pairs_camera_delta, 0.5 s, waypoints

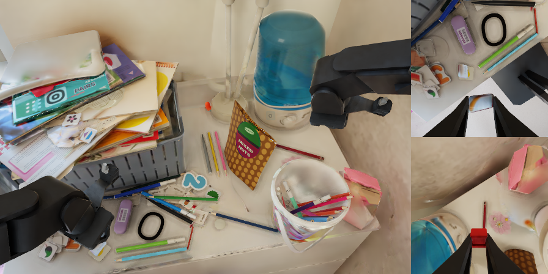R 280 -33 762, 35 41 84, -30 90 -31, 17. L -205 183 664, 11 51 85, 88 35 -32, 30. Camera 765, 0 -63 -78

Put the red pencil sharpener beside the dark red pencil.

R: position x=+19 y=+56 z=+86 rotation rx=-0.2 ry=-7.5 rz=+2.8 grip=-5 | L: position x=-26 y=+23 z=+56 rotation rx=+0.8 ry=+1.5 rz=+4.0 grip=-6
